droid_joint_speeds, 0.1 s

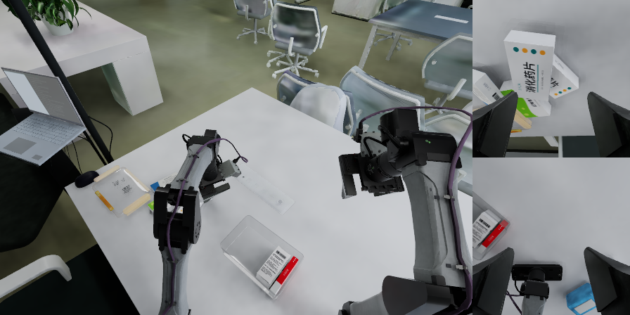R joints -10 85 109 -88 -5 -10, 271 -269 309, 44 1 -90, 3 -100 0, 83. L joints -11 128 118 -73 0 59, 447 177 108, 13 -2 -99, -93 -35 -12, 81. Camera -96 73 837, 70 -2 -72, -4 -100 -1

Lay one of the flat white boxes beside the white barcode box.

[0.00, 0.00, 0.00, 0.00, 0.00, 0.00, 0.04, 0.08, 0.12, 0.19, -0.06, 0.00, 0.13, 0.06]
